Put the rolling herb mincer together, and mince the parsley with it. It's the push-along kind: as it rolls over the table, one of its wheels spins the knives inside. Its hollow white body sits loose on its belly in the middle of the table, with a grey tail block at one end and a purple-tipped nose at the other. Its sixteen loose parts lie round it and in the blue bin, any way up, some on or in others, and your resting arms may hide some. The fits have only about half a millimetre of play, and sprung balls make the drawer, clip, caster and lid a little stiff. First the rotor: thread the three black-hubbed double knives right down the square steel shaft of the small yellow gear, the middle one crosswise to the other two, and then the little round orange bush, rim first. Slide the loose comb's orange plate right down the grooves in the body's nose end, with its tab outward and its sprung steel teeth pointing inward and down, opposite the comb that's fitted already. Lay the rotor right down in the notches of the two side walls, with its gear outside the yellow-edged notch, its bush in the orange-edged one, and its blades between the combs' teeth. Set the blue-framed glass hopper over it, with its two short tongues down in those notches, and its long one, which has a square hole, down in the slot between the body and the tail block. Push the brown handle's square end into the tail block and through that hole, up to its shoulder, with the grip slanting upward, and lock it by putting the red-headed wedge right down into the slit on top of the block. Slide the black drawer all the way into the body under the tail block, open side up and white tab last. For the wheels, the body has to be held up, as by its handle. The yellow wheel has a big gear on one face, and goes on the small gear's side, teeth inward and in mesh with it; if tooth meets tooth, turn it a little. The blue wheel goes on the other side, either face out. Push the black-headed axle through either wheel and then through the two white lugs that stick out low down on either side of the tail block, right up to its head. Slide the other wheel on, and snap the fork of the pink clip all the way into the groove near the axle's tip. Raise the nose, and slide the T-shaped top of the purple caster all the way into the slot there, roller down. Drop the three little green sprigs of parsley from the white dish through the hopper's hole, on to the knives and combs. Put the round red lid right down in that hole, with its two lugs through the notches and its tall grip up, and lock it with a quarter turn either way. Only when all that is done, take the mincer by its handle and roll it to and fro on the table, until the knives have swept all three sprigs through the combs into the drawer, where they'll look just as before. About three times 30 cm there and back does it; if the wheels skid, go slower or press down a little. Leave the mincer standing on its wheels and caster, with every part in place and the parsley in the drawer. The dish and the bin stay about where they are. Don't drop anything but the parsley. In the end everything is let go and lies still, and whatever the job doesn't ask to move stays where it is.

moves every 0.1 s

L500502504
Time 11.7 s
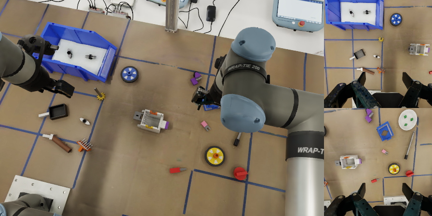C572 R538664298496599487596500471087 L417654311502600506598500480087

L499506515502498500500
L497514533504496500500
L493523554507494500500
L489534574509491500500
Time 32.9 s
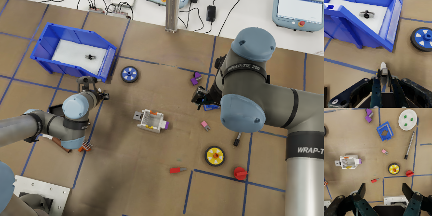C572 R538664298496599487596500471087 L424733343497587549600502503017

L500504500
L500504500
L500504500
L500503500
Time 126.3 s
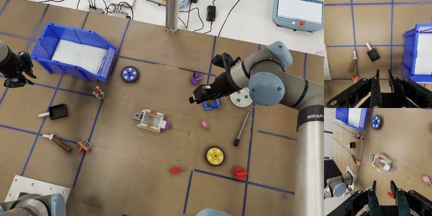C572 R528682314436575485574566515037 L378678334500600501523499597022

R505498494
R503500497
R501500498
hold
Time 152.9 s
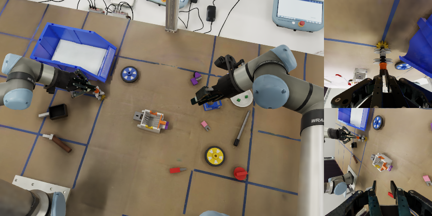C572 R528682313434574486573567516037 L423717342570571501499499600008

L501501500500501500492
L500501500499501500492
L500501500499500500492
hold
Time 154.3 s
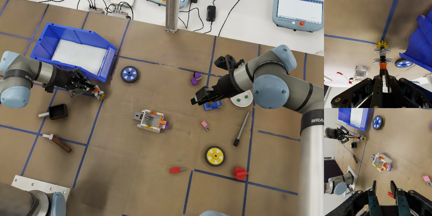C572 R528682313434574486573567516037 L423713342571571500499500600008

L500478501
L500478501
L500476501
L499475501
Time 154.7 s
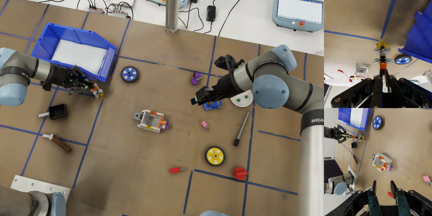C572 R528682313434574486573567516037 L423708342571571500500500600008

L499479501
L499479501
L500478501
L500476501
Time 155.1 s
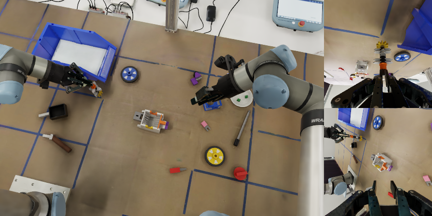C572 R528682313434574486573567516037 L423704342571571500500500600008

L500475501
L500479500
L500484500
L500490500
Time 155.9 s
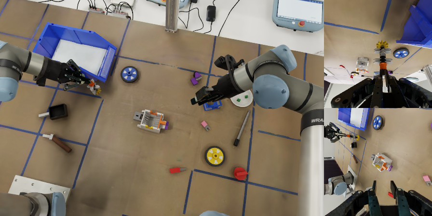C572 R528682313434574486573567516037 L423698342570571500499500600008

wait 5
L501500500
L504501501496499500492
L510501502492498501492
L517502504486497501492
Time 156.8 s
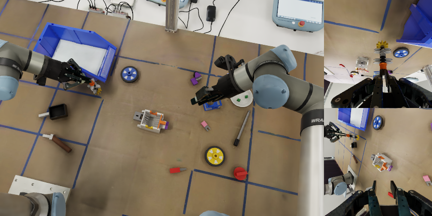C572 R528682313434574486573567516037 L424697343570571499499503600008

L524503505480496503492
L532504505474494504492
L540504505469493506492
L547505503464491509492
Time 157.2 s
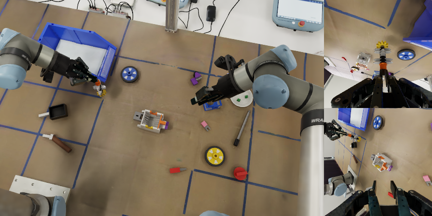C572 R528682313434574486573567516037 L431698344569572488494522597008

L554506501461491512492
L559507498459490515492
L564508494457490519492
L568509489457489522492
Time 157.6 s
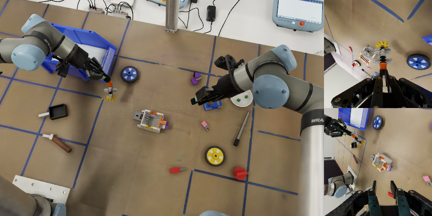C572 R528682313434574486573567516037 L445699344563572469482552584008

L570510483457490526492
L571510478458490529492
L571510473460491531492
L569510468463491533492
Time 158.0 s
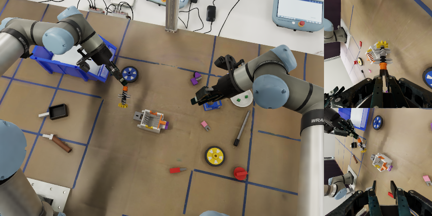C572 R528682313434574486573567516037 L462701340550569448462571559008

L567510465466492534492
L562510462469493535492
L557509461473494534492
L551509462476495533492
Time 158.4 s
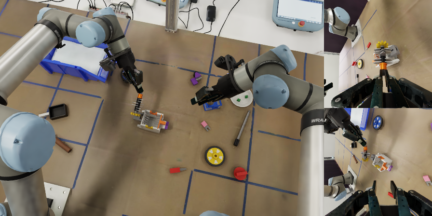C572 R528682313434574486573567516037 L478703331535565433439570537008

L544508464480496530492
L537507467484497526492
L529506472488498521492
L520504479491499516492
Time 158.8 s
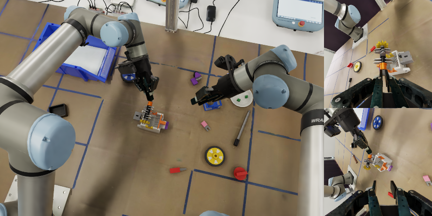C572 R528682313434574486573567516037 L487705324523561424423559525008

L512503487495500510492
L506503492497500506492
L503502496498500503492
L501502498
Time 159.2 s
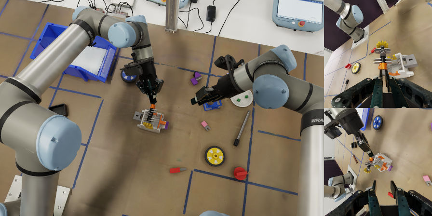C572 R528682313434574486573567516037 L490705321519560422420555523008

hold
hold
hold
hold
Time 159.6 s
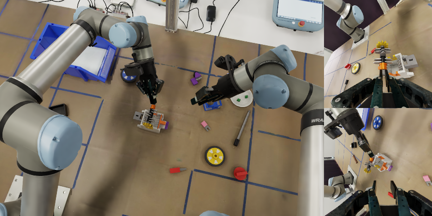C572 R528682313434574486573567516037 L490705321519560422419555523008

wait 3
L500505500
L500510500
L500515500
L500518500
L500516500
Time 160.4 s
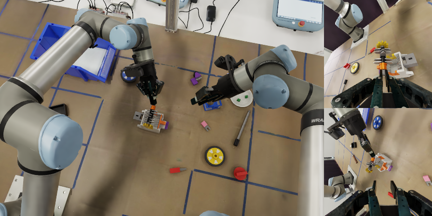C572 R528682313434574486573567516037 L490708321519560422420555523008

L500516501
L500515501499501501492
L500515501
L500511500
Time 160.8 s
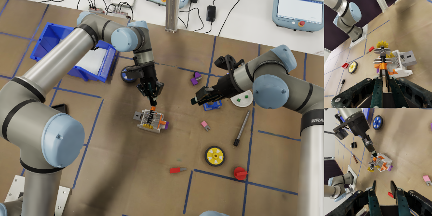C572 R528682313434574486573567516037 L490712321518559422419555523008

L500508500
L501506500
L501505500
L501505500
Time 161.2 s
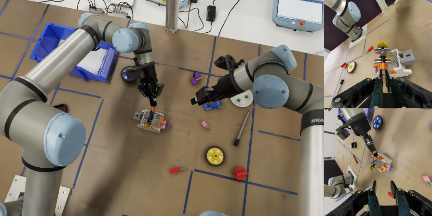C572 R528682313434574486573567516037 L490714321518559421419554523008

L501505500
L500505500
L500505499
L500505499
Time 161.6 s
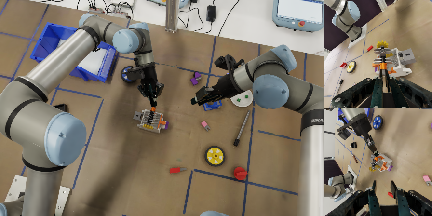C572 R528682313434574486573567516037 L490715321518559421419554523008

L500505499
L500505499
L500506500
L500506500
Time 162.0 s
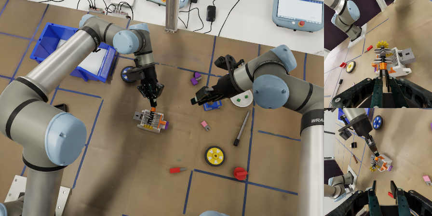C572 R528682313434574486573567516037 L490716321518559421419554523008

L500506500
L500506500
L500506499
L500505499
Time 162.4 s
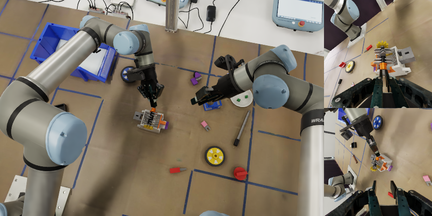C572 R528682313434574486573567516037 L490717321518559421419554523008

L500504499
L500504500
L500504500
L500504500
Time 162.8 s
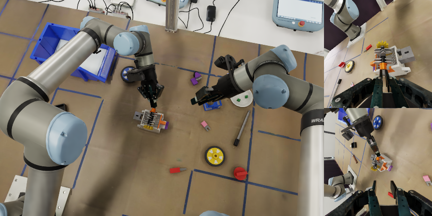C572 R528682313434574486573567516037 L490718321518559421419554523008

L500504500
L500504500
L500504500
L500504500
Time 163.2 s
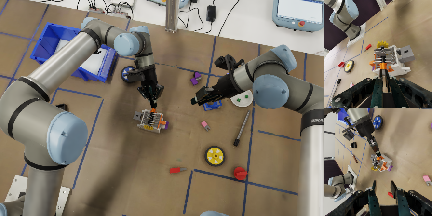C572 R528682313434574486573567516037 L490719321518559421419554523008

L500504500
L500503500
L500503500
L500503500
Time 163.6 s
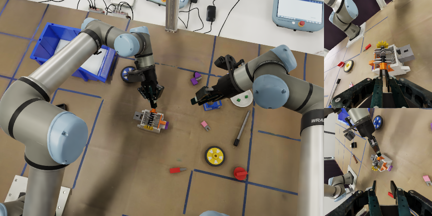C572 R528682313434574486573567516037 L490720321518559421419554523008

L500503500
L500502500
hold
hold
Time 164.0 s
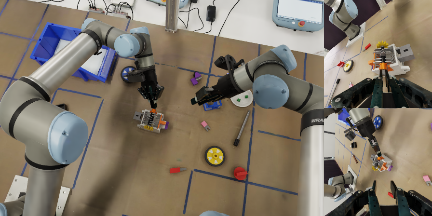C572 R528682313434574486573567516037 L490721321518559421419554523008

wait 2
L500502500
L500504500
L500505500
L500505500
L500505500
L500505500
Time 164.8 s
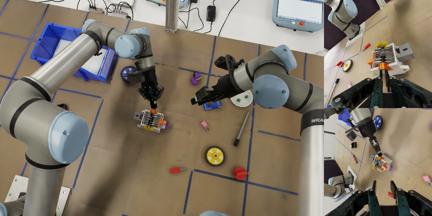C572 R528682313434574486573567516037 L490722321518559421419554523008

L500504500
L500504500
L500504500
L500504500
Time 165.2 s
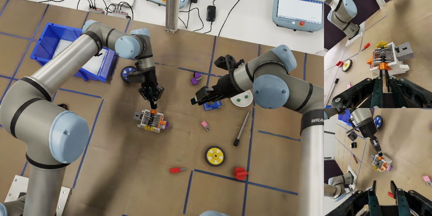C572 R528682313434574486573567516037 L490723321518559421419554523008

L500504500
L500504500
L500504500
L500504500
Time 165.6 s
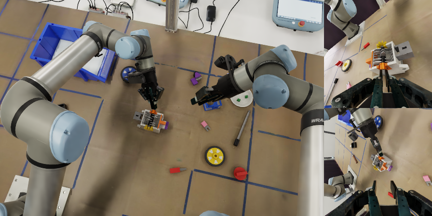C572 R528682313434574486573567516037 L490724321518559421419554523008

L500503500
L500503500
L500503500
L500502500
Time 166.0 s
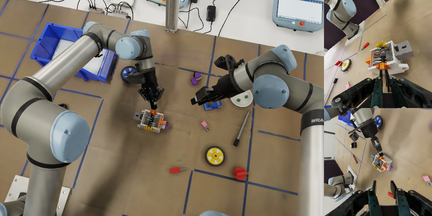C572 R528682313434574486573567516037 L490725321518559421419554523008

hold
hold
hold
hold
L500500500500499500520
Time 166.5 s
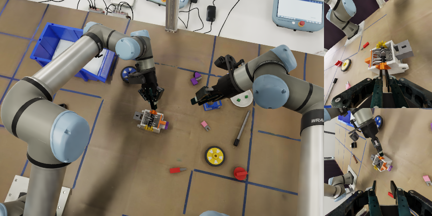C572 R528682313434574486573567516037 L490725321518559421419554523008

L500500500500499500520
L500500500500499500520
L500499501500499500520
L500498501500500500515
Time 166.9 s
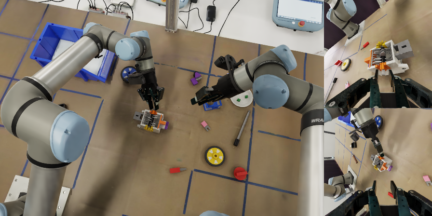C572 R528682313434574486573567516037 L490726321518559421419554522028

L500498501
hold
hold
hold
hold
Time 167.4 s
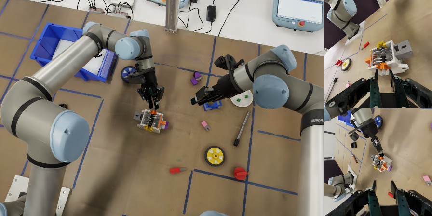C572 R528682313434574486573567516037 L490725321518559421419554522028

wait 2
L499498504
L498494509
L497493511
L496491514
L496489516
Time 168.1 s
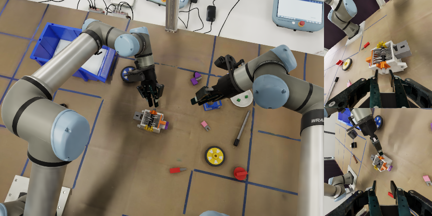C572 R528682313434574486573567516037 L489723324518559421419554523028

L496490515
L496489516
L496489517
L496490516
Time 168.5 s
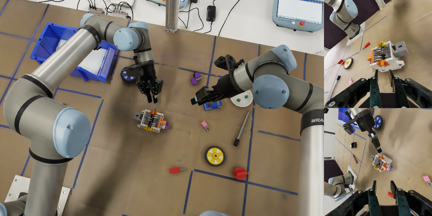C572 R528682313434574486573567516037 L488720328518559421419554523028

L497493512
L498496508
L499498504
L499500502
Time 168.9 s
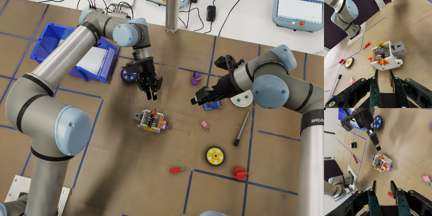C572 R528682313434574486573567516037 L488718330518559421419554523028

hold
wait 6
R503506503499500498500
R511521509497498491500
R524542520494495482500
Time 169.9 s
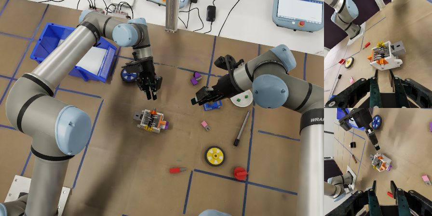C572 R529684314436576485574565515037 L488718330518559421419554522028

R538564534492493471500
R551583549491492462500
R559595563491493455500
R548575553494495463500
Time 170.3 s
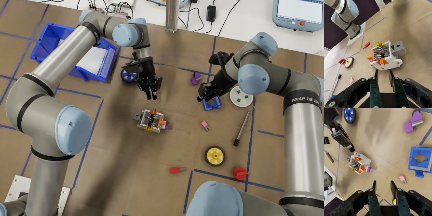C572 R540701323461589476588544517037 L488719330518559421419554522028

R548575559496496461500
R545569560499498462500
R541563559501499464500
R533551550502499470500
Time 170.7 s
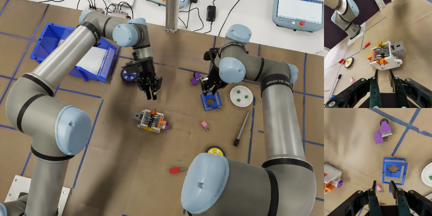C572 R551718337491596473597515518037 L488719330518559421419554522028

R522534536502500479500
R513520522501500487500
R507511512501500493500
R503505506500500497500
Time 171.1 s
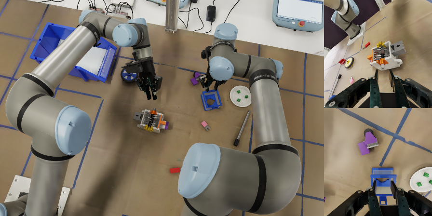C572 R555725344504597474598501519037 L488719330518559421419554522028

R501503503
R500501502
hold
hold
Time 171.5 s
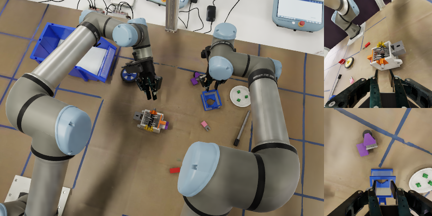C572 R556725345505597474598500519037 L488719330518559421419554522028

hold
hold
hold
R500503499500500500540
R500506499500500500540
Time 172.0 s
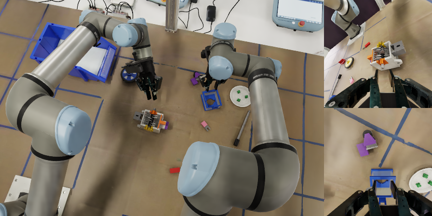C572 R555725345505597474598500519038 L488719330518559421419554522028

R500508499500500500540
R500511498500500500540
R500512498500500500534
R500513498500500500519
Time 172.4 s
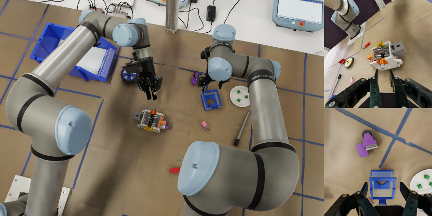C572 R555727344505597474598500519078 L488719330518559421419554522028

R501513498500500500509
R501513498500500500509
R501513498
R501513498
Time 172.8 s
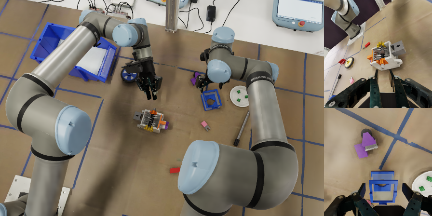C572 R555730344505597475598500519087 L488719330518559421419554522028

R501513498
R501513498
R501513498
R501513498
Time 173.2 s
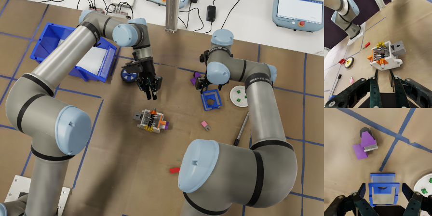C572 R555733344505597475598500519087 L488719330518559421419554522028

R501516497
R502518496
R502516496
R502517495
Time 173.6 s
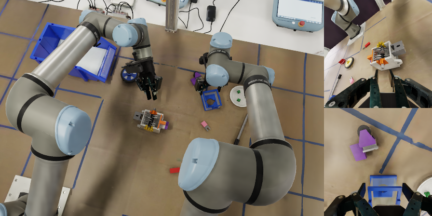C572 R555736343505597475598500519087 L488719330518559421419554522028

R502517495
R502517495
R502514495
R502512496
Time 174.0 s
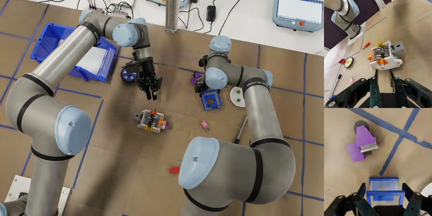C572 R556740342505597475598500519087 L488719330518559421419554522028

R502509497
R502508497
R502506498500500500462
R501504498500500500462
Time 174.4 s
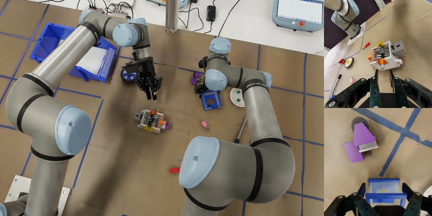C572 R556742342505597475598500519087 L488719330518559421419554522028

R501503498500500500462
R501502499
R501501499500500500475
R501501499500500500474
R501501499500500500474
R501501499
R501501499
R501501499
R501501499
R501499499
R501496499
R501490499
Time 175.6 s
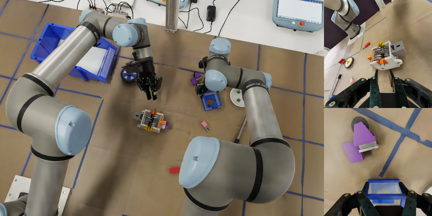C572 R556742342505597475598500519074 L488719330518559421419554522028

R501484499
R501479499
R501475501
R501478501
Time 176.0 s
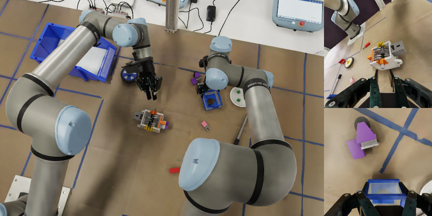C572 R556738341505597474598500519074 L488719330518559421419554522028

R501483501
R501489501
R501493501
R501495501
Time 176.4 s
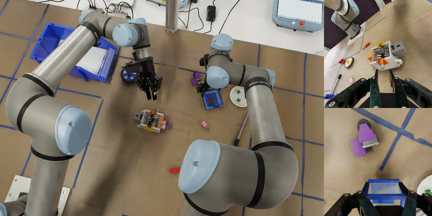C572 R556736341505597474598500519074 L488719330518559421419554522028

R501496501
R501498501
hold
hold
